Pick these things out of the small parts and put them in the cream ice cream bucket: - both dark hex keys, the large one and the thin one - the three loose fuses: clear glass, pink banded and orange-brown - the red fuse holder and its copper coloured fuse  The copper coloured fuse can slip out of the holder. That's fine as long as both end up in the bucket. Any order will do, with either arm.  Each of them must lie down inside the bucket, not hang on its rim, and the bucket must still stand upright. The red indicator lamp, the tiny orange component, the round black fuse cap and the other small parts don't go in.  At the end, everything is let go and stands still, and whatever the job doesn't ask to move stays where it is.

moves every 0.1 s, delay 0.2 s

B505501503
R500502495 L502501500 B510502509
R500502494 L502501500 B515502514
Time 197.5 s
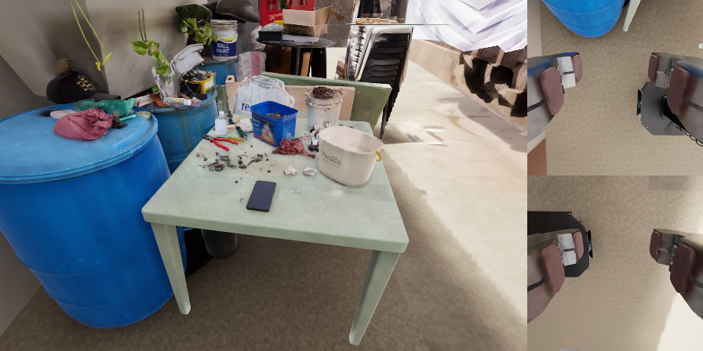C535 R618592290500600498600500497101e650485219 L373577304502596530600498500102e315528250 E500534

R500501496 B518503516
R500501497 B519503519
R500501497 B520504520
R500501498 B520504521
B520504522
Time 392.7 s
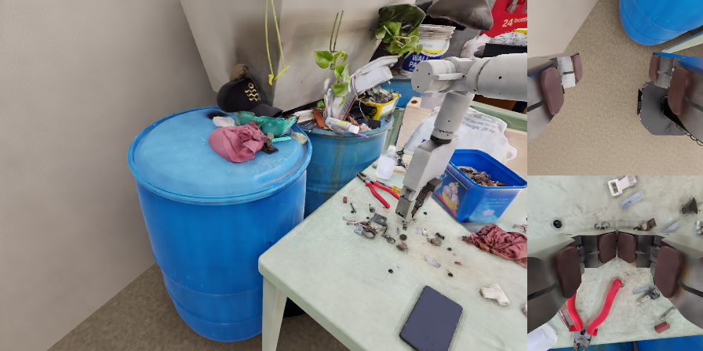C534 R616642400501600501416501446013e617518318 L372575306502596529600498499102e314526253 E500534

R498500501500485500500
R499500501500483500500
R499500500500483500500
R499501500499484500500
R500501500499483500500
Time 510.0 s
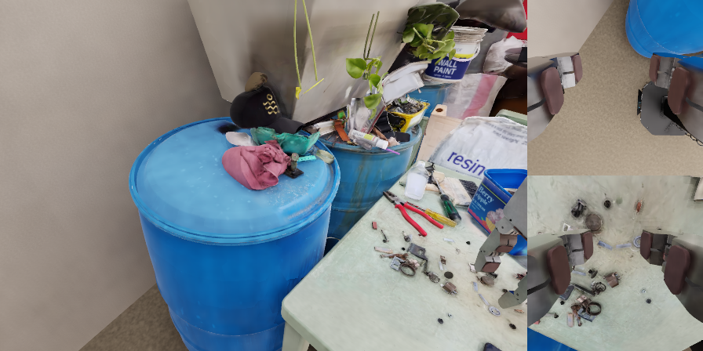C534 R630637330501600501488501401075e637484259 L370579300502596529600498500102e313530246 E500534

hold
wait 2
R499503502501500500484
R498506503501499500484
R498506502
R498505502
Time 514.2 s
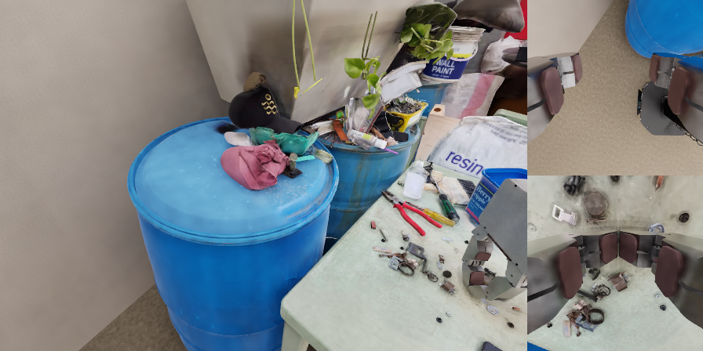C534 R626646334500600501489501401013e633486269 L370579300502596529600498500102e313530246 E500534

R500500503
R500500503
R500500503
R499500502
R499500502
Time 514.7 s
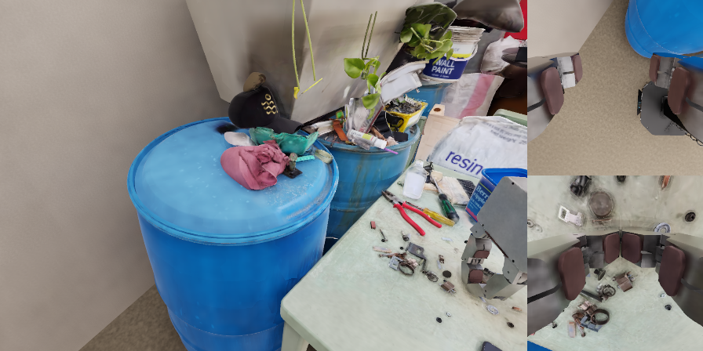C534 R626646336500600501487501401013e633487270 L370579300502596529600498500102e313530246 E500534

R500501502
R500501502
R500500503500501500500
R500500503
R500500502
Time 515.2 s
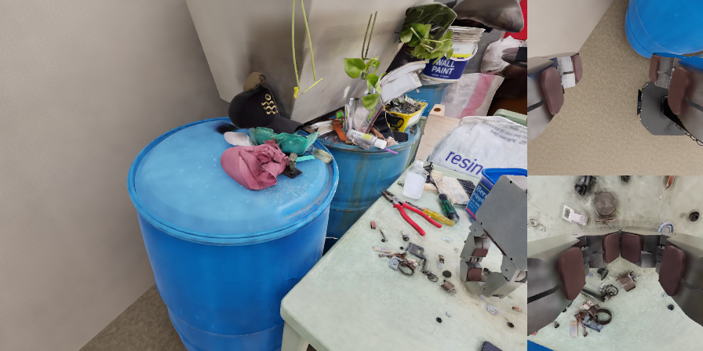C534 R626646338500600501488501401012e633487271 L370579300502596529600498500102e313530246 E500534

R500500502
hold
hold
hold
hold
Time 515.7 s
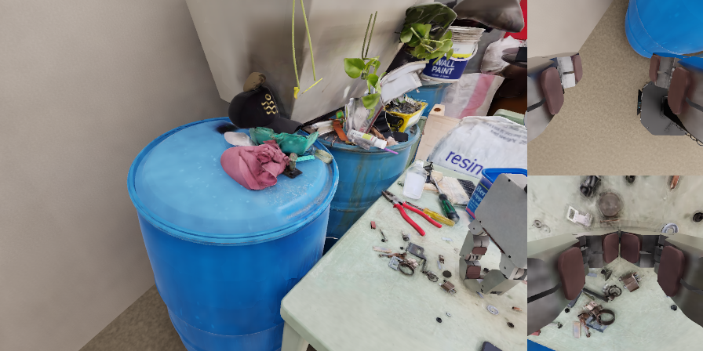C534 R626646339500600501487501401013e632488272 L370579300502596529600498500102e313530246 E500534

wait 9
R500498500
R500496500
R500497502
R499499503
R499500503
R500500503
R500500503
R500501503
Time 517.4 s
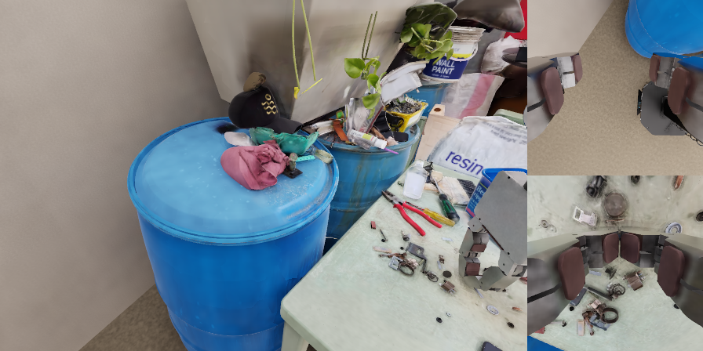C534 R627645340500600502487502401013e632488272 L370579300502596529600498500102e313530246 E500534

R499501502
R499500502
R500500502
R500500502e505503502
R500501501e505503502
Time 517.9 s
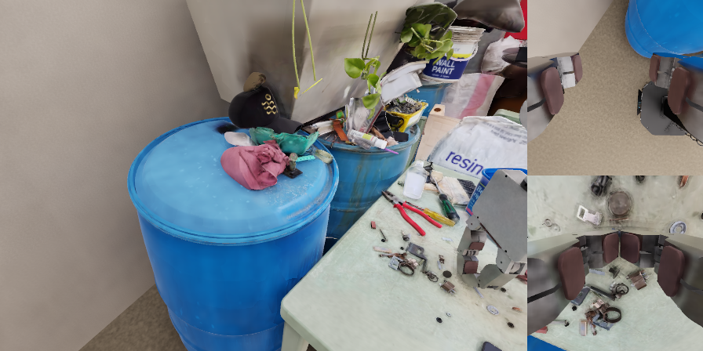C534 R626645342500600502487502401013e632488273 L370579300502596529600498500102e313530246 E500534

R499502500
R500503500
R500502500
R500502499
hold
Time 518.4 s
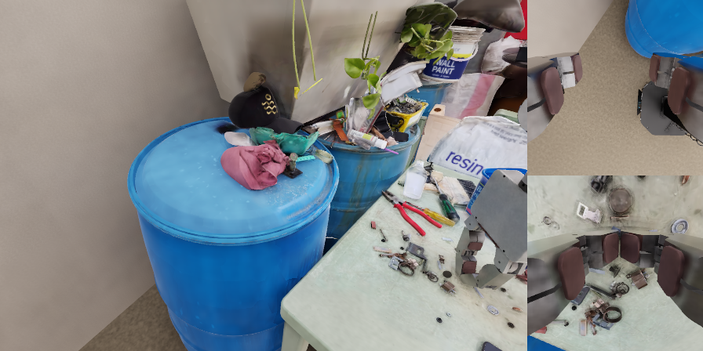C534 R626645342500600501487501401013e633489274 L370579300502596529600498500102e313530246 E500534

R500501500
R500501500
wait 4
R501501504
R501501508499501500500
R501500507
R501501507500501500500
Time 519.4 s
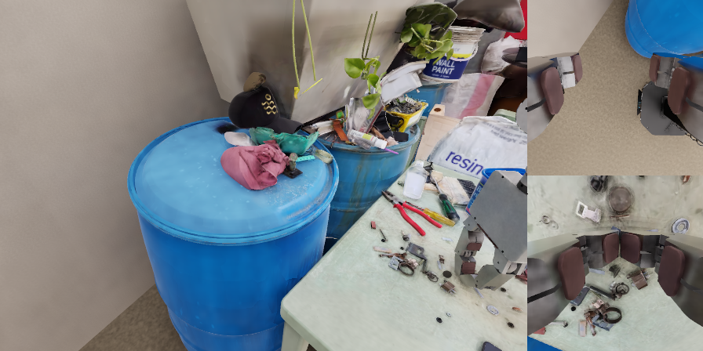C534 R626646343500600501487501401012e633489275 L370579300502596529600498500102e313530246 E500534

R501501508500502500500
R501500507
R501500506
R501501506
R501501506500501500500
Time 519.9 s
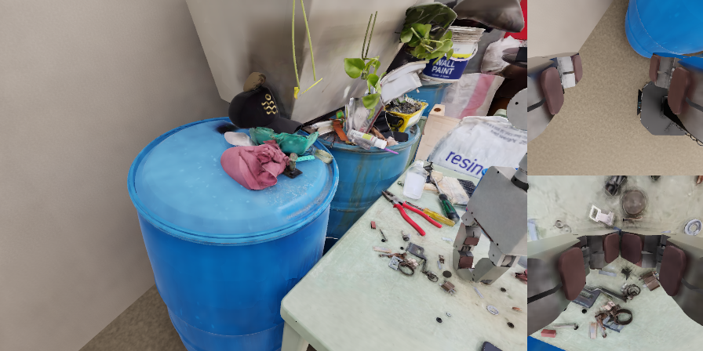C534 R627646346500600500484500401013e632491278 L370579300502596529600498500102e313530246 E500534

R500500505
R501500504
R501501504500501500500
R500501504
R500501504
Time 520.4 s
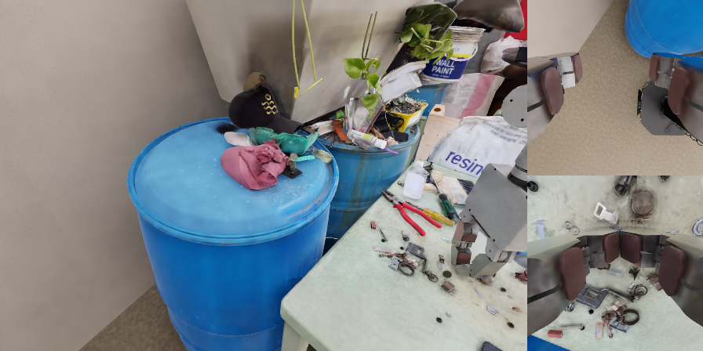C534 R627646349500600500483500401012e632492280 L370579300502596529600498500102e313530246 E500534

R501501503
R501500503
R500500502500501500500
R500500502
R501500502e505502500
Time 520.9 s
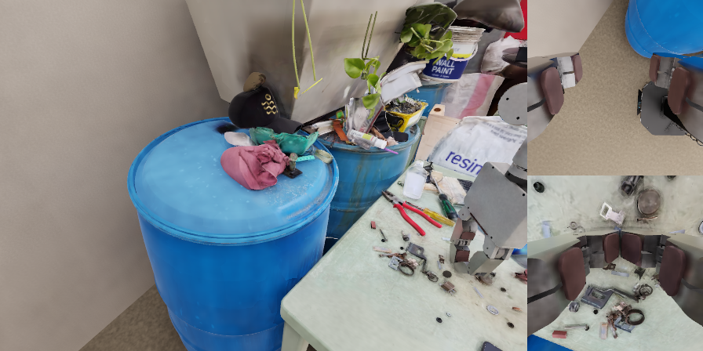C534 R627646351500600500482500402012e632493281 L370579300502596529600498500102e313530246 E500534

R501501502e505503501
R500501502
R500500502
R500500502500501500500
R501501503
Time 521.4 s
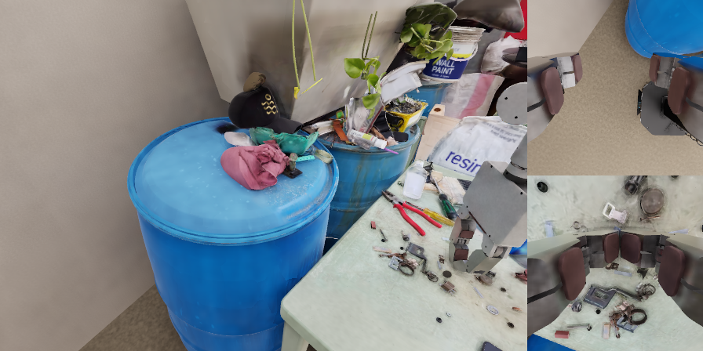C534 R627646352500600500482500402012e633494282 L370579300502596529600498500102e313530246 E500534

R501501503
R500500502
R500500501
hold
hold
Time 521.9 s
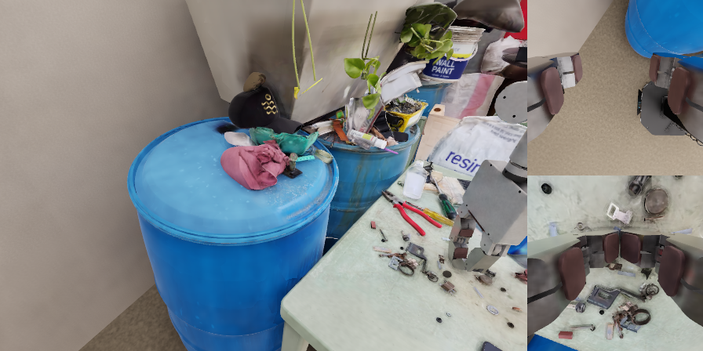C534 R628646353500600500481500402012e633494283 L370579300502596529600498500102e313530246 E500534

hold
hold
hold
hold
R500499500
R500498500
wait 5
R500493500
R500485500
R503476500501499500507
R504469501501498500507
R508458502500498500512
R511450502500498500510
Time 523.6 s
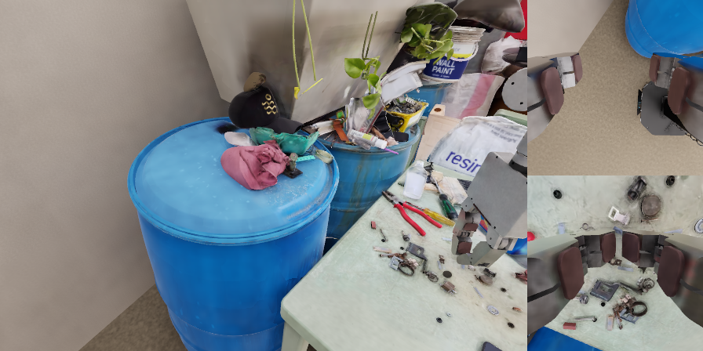C534 R629639353501600501482501402019e633492279 L370579300502596529600498500102e313530246 E500534

R516449503501498500513
R520451503501497500508
R527455503501497501512
R532458503501498501508
R538464503500498500512
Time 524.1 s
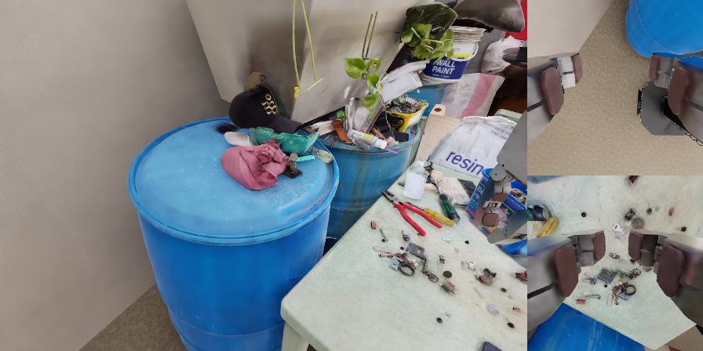C534 R635616353500600500486500401040e635489273 L370579300502596529600498500102e313530246 E500534

R541469503500498500509
R530483502500499500510
R518494502500500500506
R514498500
R514497500500499500500
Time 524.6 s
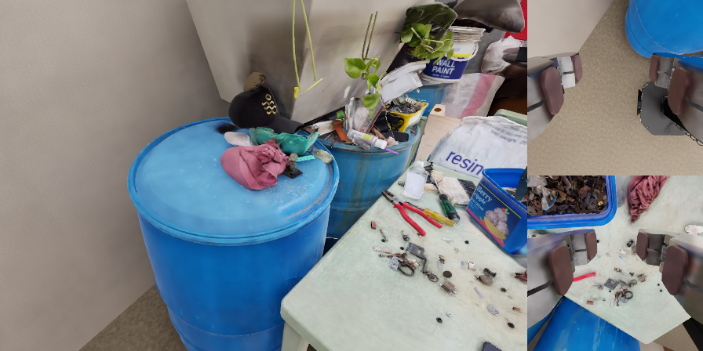C534 R655598354501600501490501401065e640492273 L370579300502596529600498500102e313530246 E500534

R513497500
R513497501
R510498501
R511500500500499500506
R512502500500499500506
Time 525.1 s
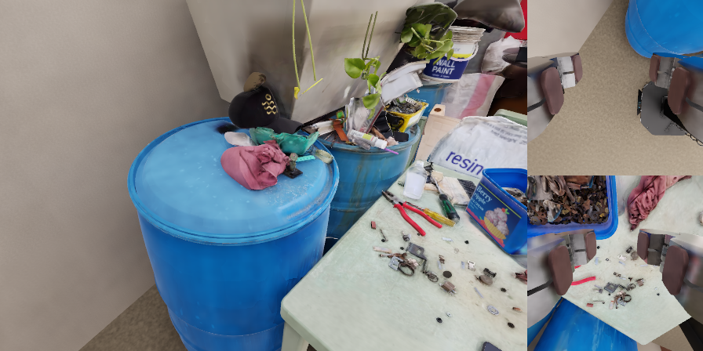C534 R660597354500600501491501400066e642493275 L370579300502596529600498500102e313530246 E500534

R513502500
R511501500500499500500
R510501501
R509502501
R509502500
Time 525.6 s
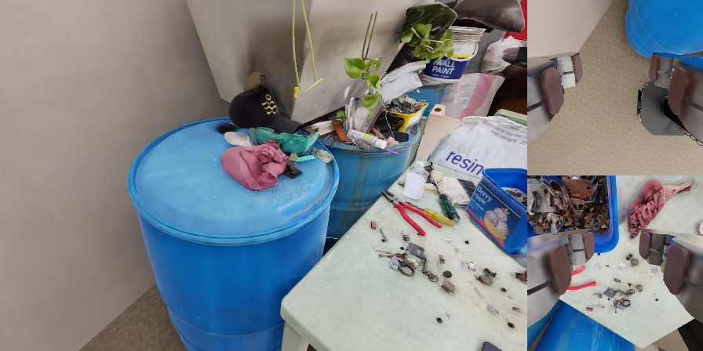C534 R666597354500600501493501400072e644495276 L370579300502596529600498500102e313530246 E500534

R508501500
R507501500
R503501500
R503501500
R505501500500499500500
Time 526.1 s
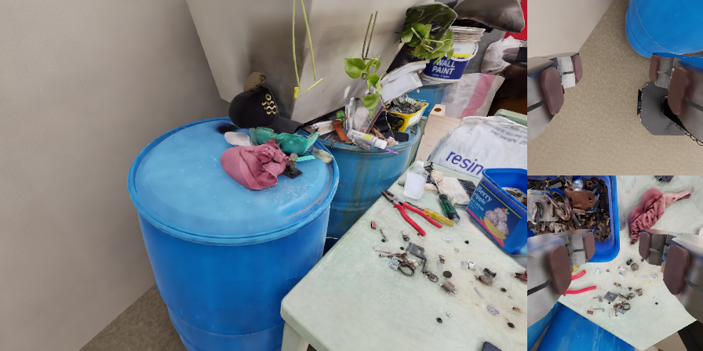C534 R671598354500600501493501400071e645497277 L370579300502596529600498500102e313530246 E500534

R505501500
R504501500
R504501500
R504500500
R503500500
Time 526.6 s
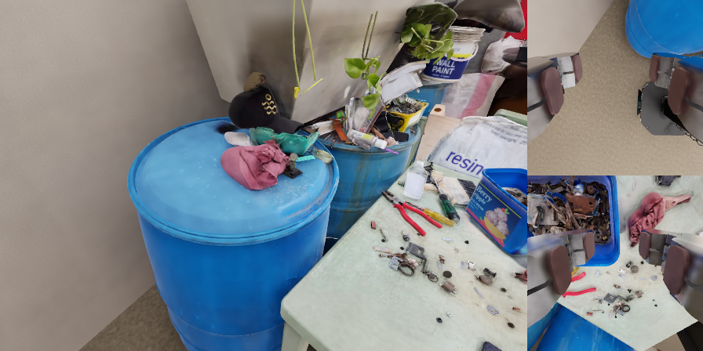C534 R673598354500600501494501400071e645498278 L370579300502596529600498500102e313530246 E500534

R503501500
R503501500
R503501500
R502500500
R502500500
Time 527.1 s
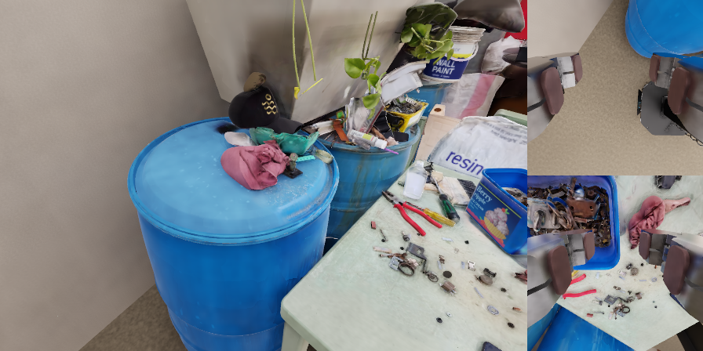C534 R675598355500600501494501400071e646498278 L370579300502596529600498500102e313530246 E500534

R502501500
R503501500
R503500500
R502500500
R502501500500499500500
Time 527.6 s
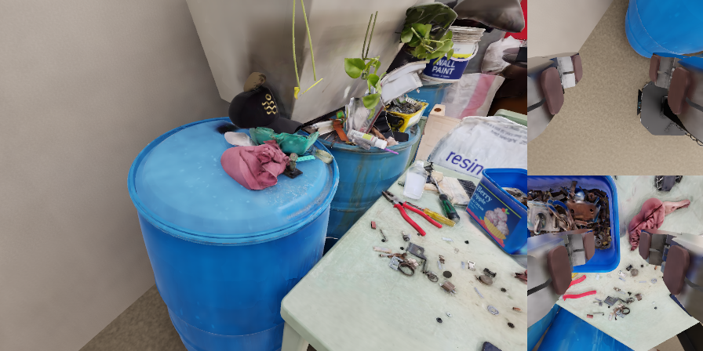C534 R676598355501600501494501400071e646499279 L370579300502596529600498500102e313530246 E500534

R503501500
hold
hold
hold
hold
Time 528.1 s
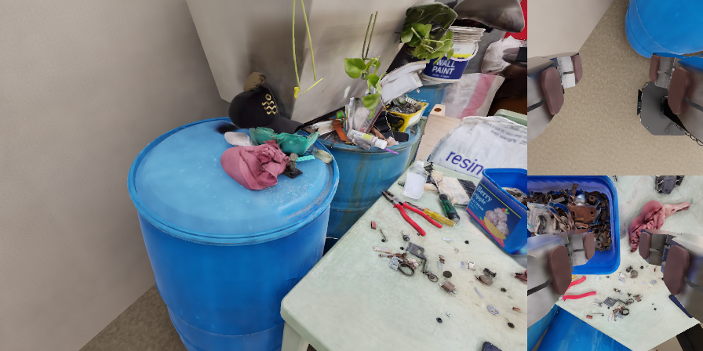C534 R677599355500600501494501400071e646499279 L370579300502596529600498500102e313530246 E500534

hold
R498505500500500500489
R497510501500500501489
R497511501
R498510501501501500500
R499509501501501500492
R500508500500500500494
R501508500
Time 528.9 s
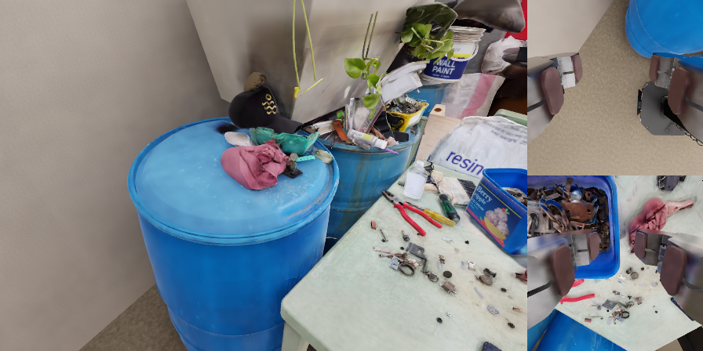C534 R676603354500600500494500400059e648500278 L370579300502596529600498500102e313530246 E500534

R500507499
R500506499
R500506500
R500504500
R500503500500501500493
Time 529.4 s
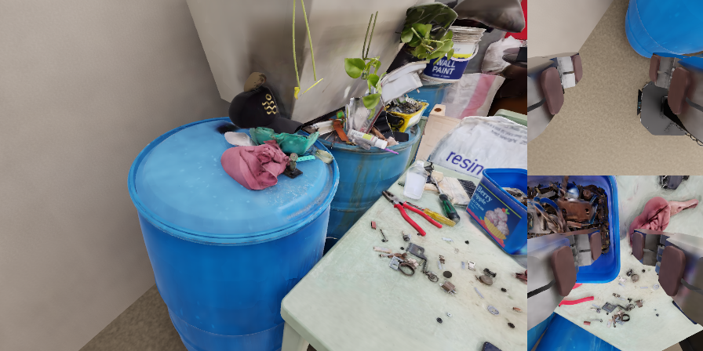C534 R676607354500600501495501400052e649500277 L370579300502596529600498500102e313530246 E500534

R500504500500501500492
R500504500
R500504500
R500504500
R500503500
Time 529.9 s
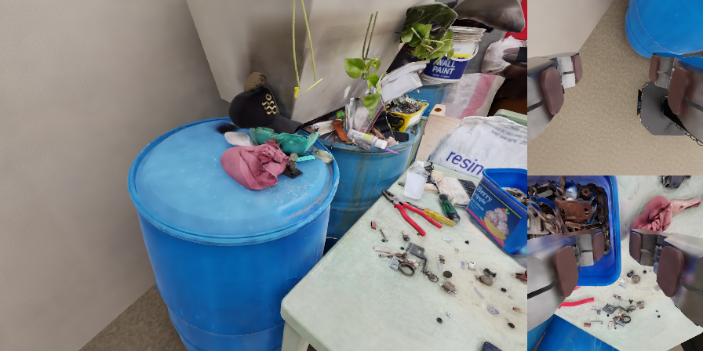C534 R676609355500600501494501400045e649500277 L370579300502596529600498500102e313530246 E500534

R500502500
R500502500
R500503500
R500503500
hold
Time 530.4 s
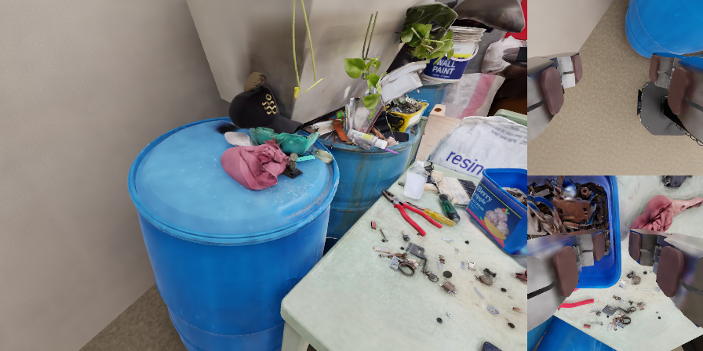C534 R676610355500600501494501400044e650500277 L370579300502596529600498500102e313530246 E500534

R500502500500500500491
R500502500500500500491
R501502500
R501503500
R500503500
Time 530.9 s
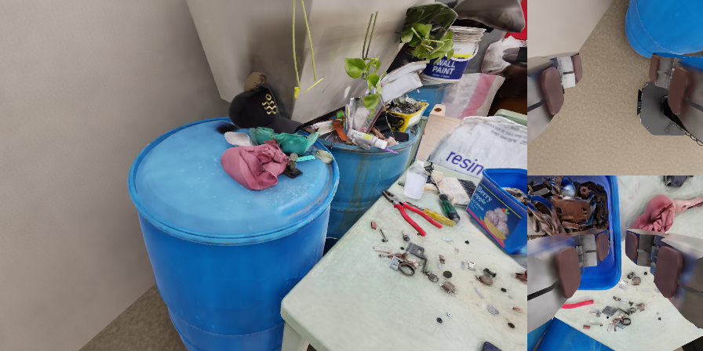C534 R676611355500600501494501400034e650500277 L370579300502596529600498500102e313530246 E500534

R500502500
hold
R500501500500500500489
R500500500500500500489
hold
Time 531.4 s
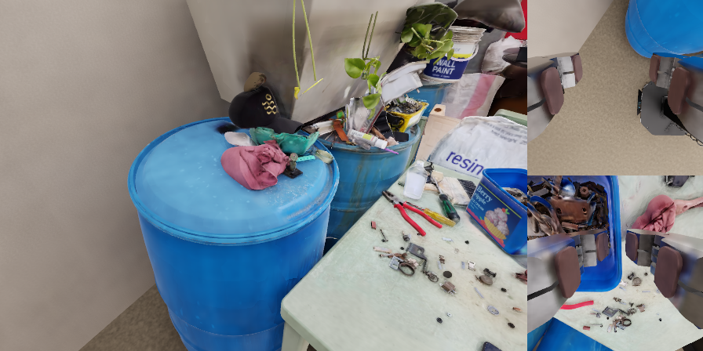C534 R676612355500600501494501400030e650501277 L370579300502596529600498500102e313530246 E500534

hold
hold
hold
hold
hold
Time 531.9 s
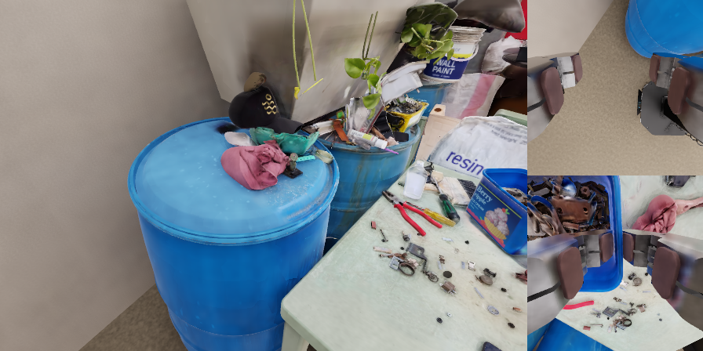C534 R676612355500600501494501400022e650501277 L370579300502596529600498500102e313530246 E500534

hold
hold
hold
hold
hold
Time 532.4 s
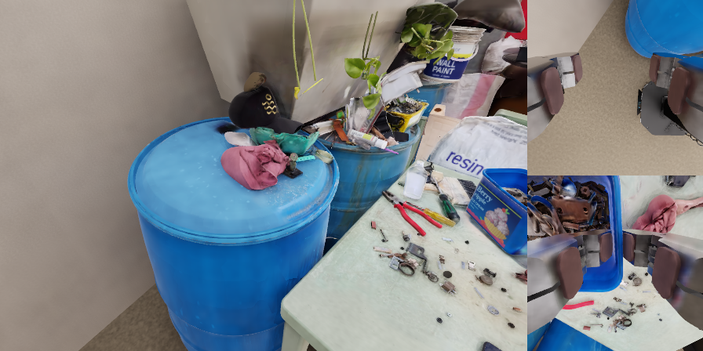C534 R676612355500600501494501400023e650501277 L370579300502596529600498500102e313530246 E500534

hold
hold
hold
hold
hold
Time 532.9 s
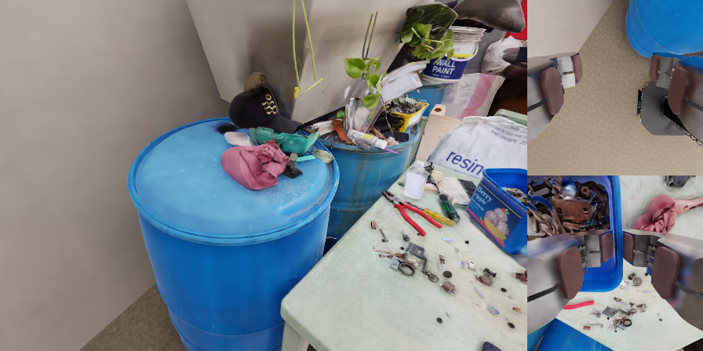C534 R676612355500600501494501400022e650501277 L370579300502596529600498500102e313530246 E500534

hold
hold
hold
hold
hold
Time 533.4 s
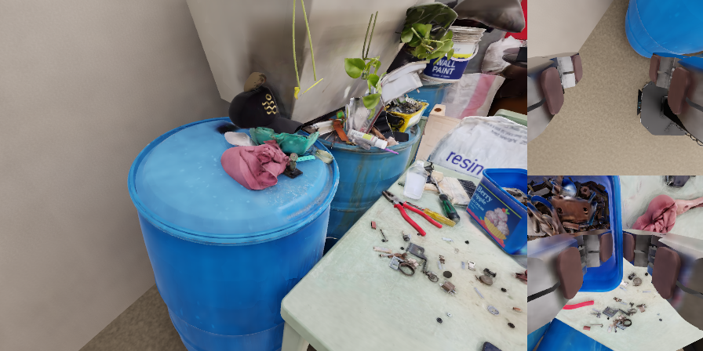C534 R676612355500600501494501400023e650501277 L370579300502596529600498500102e313530246 E500534

hold
hold
hold
hold
hold
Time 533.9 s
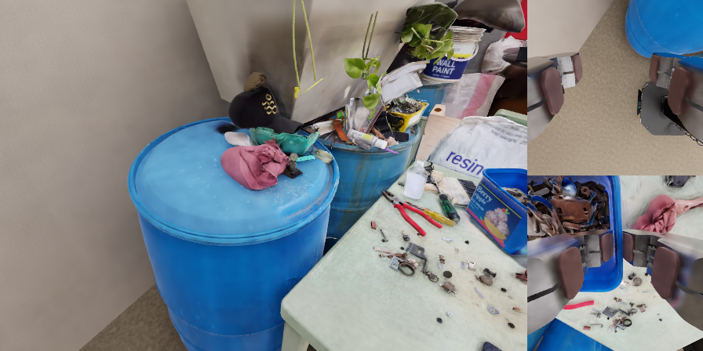C534 R676612355500600501494501400022e650501277 L370579300502596529600498500102e313530246 E500534

hold
hold
hold
hold
hold
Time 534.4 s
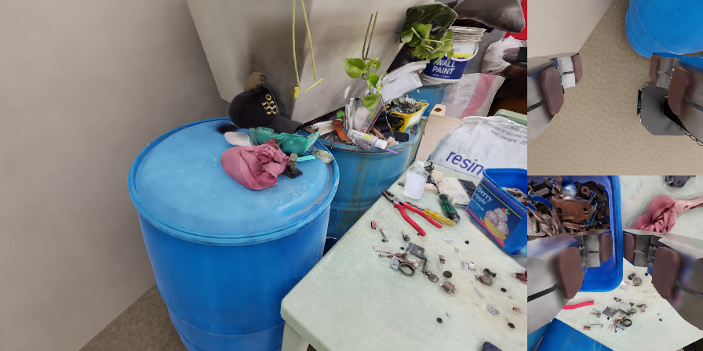C534 R676612355500600501494501400023e650501277 L370579300502596529600498500102e313530246 E500534

hold
hold
hold
hold
hold
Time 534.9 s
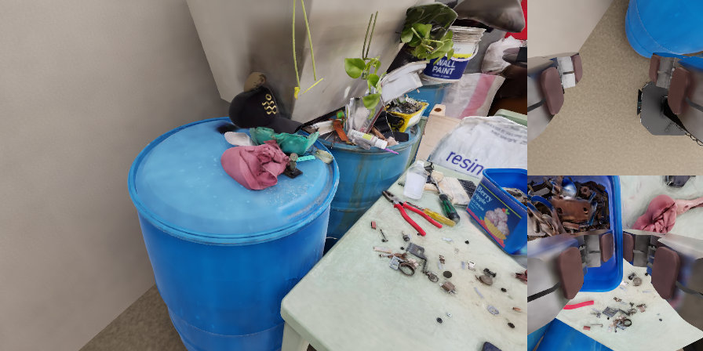C534 R676612355500600501494501400022e650501277 L370579300502596529600498500102e313530246 E500534

hold
hold
hold
hold
R500501500500500500490
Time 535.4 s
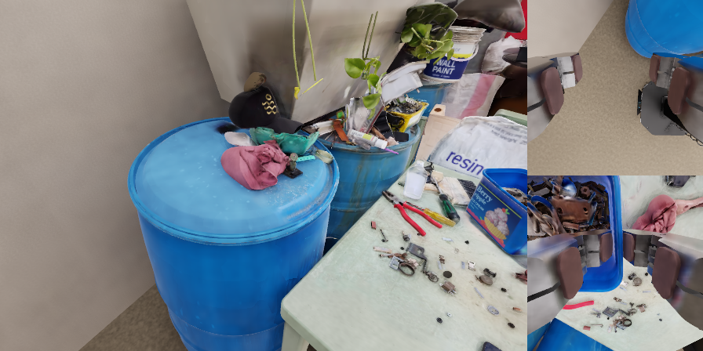C534 R676612355500600501494501400023e650501277 L370579300502596529600498500102e313530246 E500534

R500501500500500500491
hold
R500500500500501500508
hold
hold
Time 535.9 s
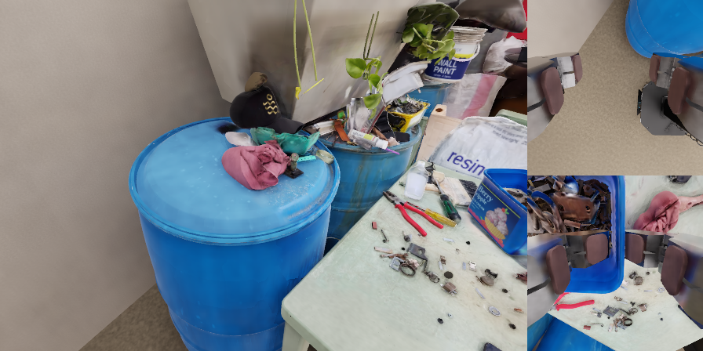C534 R676613355500600501494501400013e650501277 L370579300502596529600498500102e313530246 E500534

hold
hold
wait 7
R501500496500498500500
R503500493500496500500
R503500495500497500500
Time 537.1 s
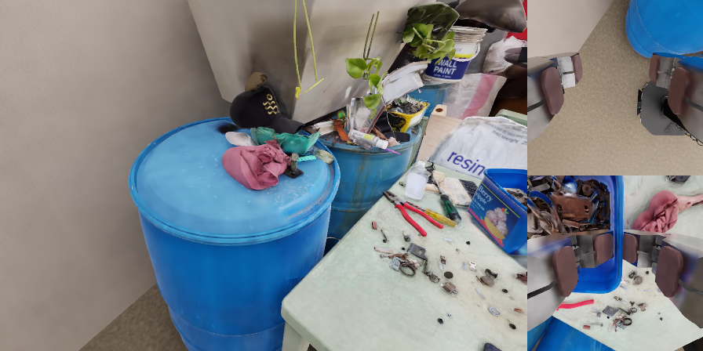C534 R675613355499600501494501400013e650501277 L370579300502596529600498500102e313530246 E500534

R502500495500497500500
R502500493500497500500
R503500494500497500500
R503500494500497500500
R502500494500497500500
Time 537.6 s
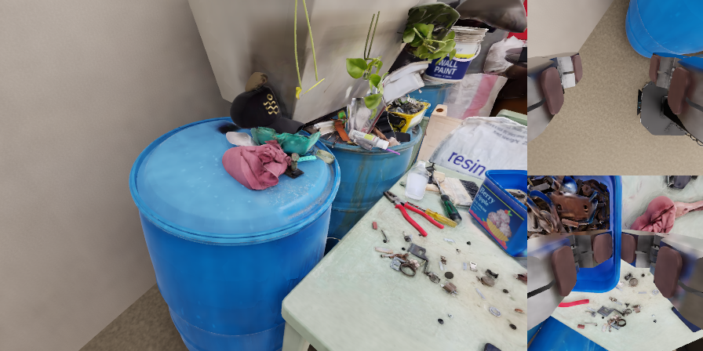C534 R677612352500600502499502400013e652500273 L370579300502596529600498500102e313530246 E500534

R502500495500497500500
R502500496
R502500496500497500500
R502500496
R501500496
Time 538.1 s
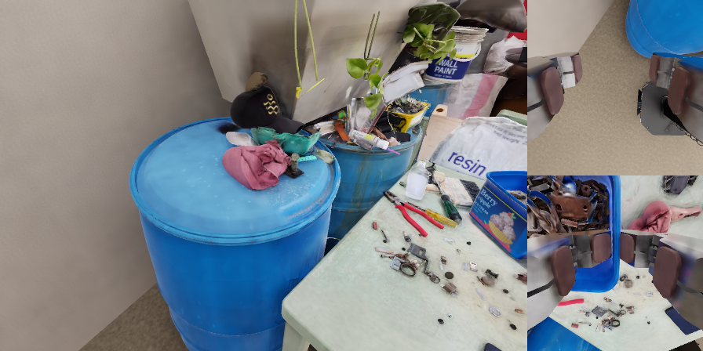C534 R678612350500600502503502400013e654500271 L370579300502596529600498500102e313530246 E500534

R501500496500498500500
R501500497
R501501497500498500500
R501501498
R501500498
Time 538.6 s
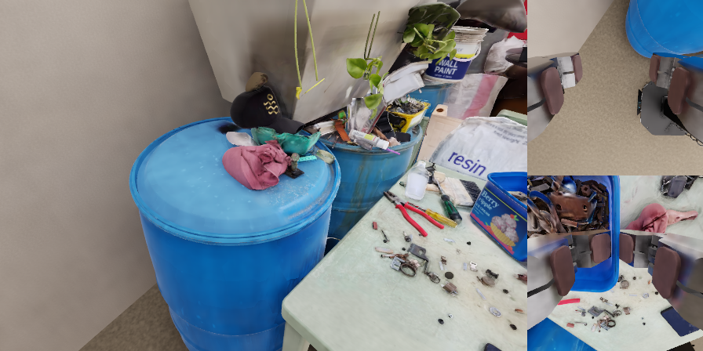C534 R679612349500600502506502400013e655499269 L370579300502596529600498500102e313530246 E500534

R501500497499498500500
R501500497
R501500498
R501500497500498500500
R501500497
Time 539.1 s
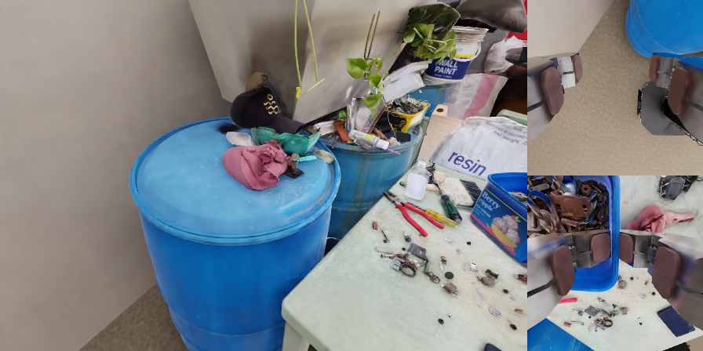C534 R679612348500600502508502400013e655499268 L370579300502596529600498500102e313530246 E500534

R502500497
R502500497500498500500
hold
hold
hold
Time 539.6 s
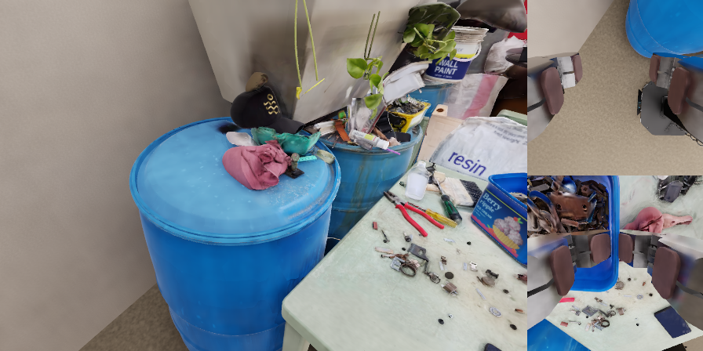C534 R680612347500600502510502401013e656499267 L370579300502596529600498500102e313530246 E500534

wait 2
R500501498
R501501498
R501500497500498500500
R501500497
R501500497
R500500497
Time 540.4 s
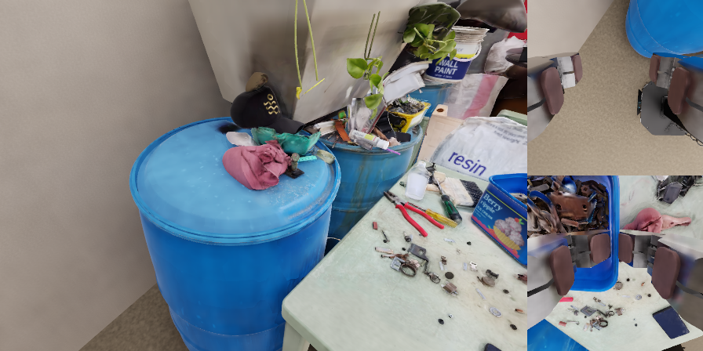C534 R680612346500600502511502401013e656499266 L370579300502596529600498500102e313530246 E500534

R501501497500498500500
R501501497
R501500497
R501500497
R501500497499498500500
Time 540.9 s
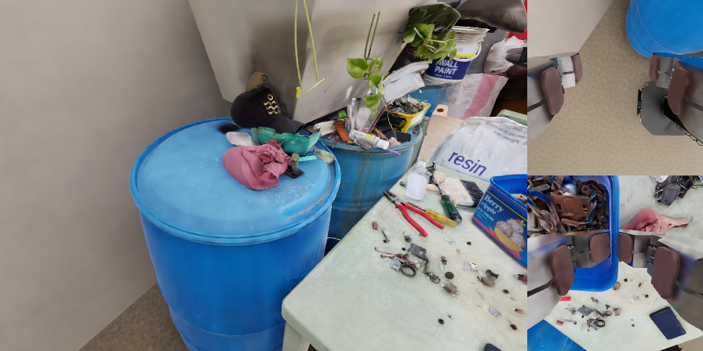C534 R680612345500600502513502401013e657499265 L370579300502596529600498500102e313530246 E500534

R501500497
R501501498
hold
hold
hold
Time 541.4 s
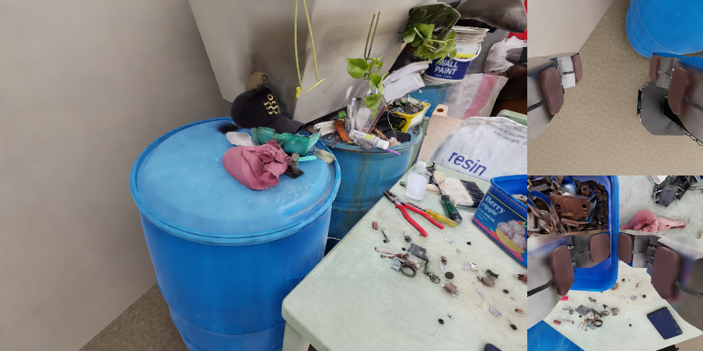C534 R681612344500600502514502401013e657499264 L370579300502596529600498500102e313530246 E500534

hold
R500500500500499499522
R500500500501499499522
R499500501500500500525
R499499502500500500516
R500494501500500500511
R500488501500500500505
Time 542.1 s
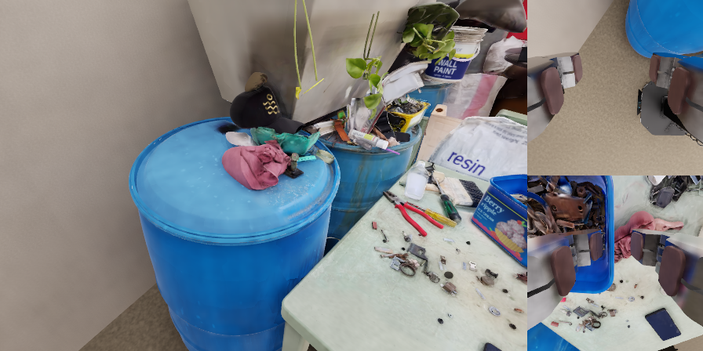C534 R681612343500600501514501401050e657499264 L370579300502596529600498500102e313530246 E500534

R500477501501499499509
R500466501501499499507
R487464507500508500511
R474468512500517500509
R477481511501512499500
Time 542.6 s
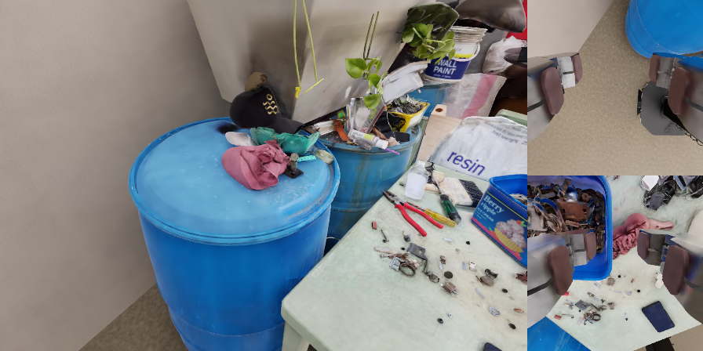C534 R681601343501600501512501401069e654497265 L370579300502596529600498500102e313530246 E500534

R485493508501505499500
R487498506500504500500
R487498506500505499500
R488499506500505499500
R488498506500504500500
